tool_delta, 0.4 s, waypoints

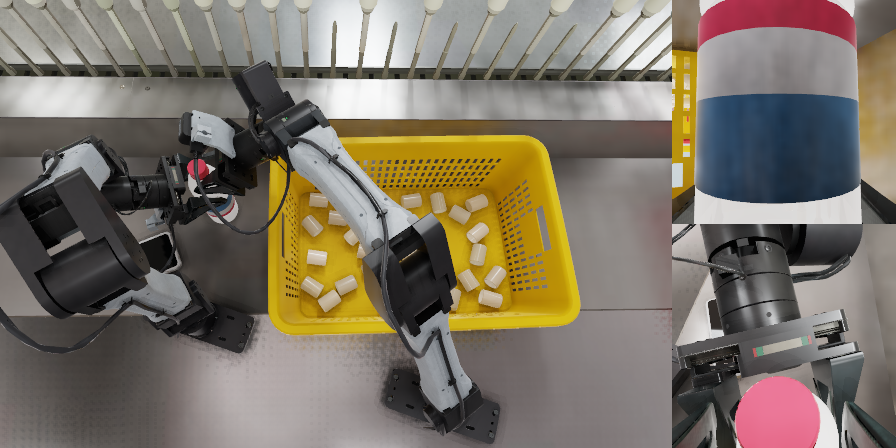R -201 641 301, -84 52 -16, -13 8 99, 62. L -199 713 305, 82 49 30, -34 1 94, 60. Camera 830, 3 95 32, 100 -3 0

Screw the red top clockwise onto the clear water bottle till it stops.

R518498488501507490499 L505498499502506501489
